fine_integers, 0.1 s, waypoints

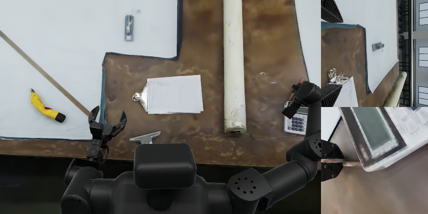R 538 -650 17, 44 -30 -85, 59 81 1, 8. L 367 229 139, 95 -14 -29, -15 -99 -1, 108. Camera 16 -5 1255, 30 2 -95, 5 -100 -1
53753,-64992,1696,8030,24678,-2175,778,36712,22939,13857,24502,-1860,18243,10800

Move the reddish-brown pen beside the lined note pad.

53613,-65121,1695,7996,24730,-2272,0,36712,22939,13857,24502,-1860,18243,10800
